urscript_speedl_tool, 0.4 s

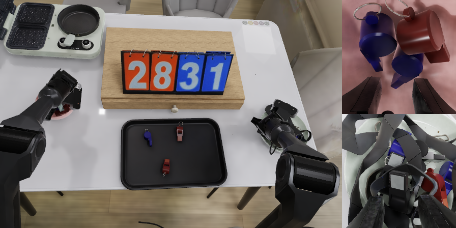R 440 827 394, 46 83 32, 77 -19 -61, 33. L -345 828 472, -49 86 16, -5 16 -99, 28. Camera 869, 8 88 47, 100 -10 0

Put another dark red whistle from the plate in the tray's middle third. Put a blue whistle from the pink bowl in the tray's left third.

speedl(in_tool([-0.001, 0.002, 0.000, 0.01, 0.01, -0.01]), a=5) # right
rq_move(255) # right
speedl(in_tool([0.001, 0.001, 0.001, 0.00, 0.00, 0.01]), a=5) # left
rq_move(255) # left
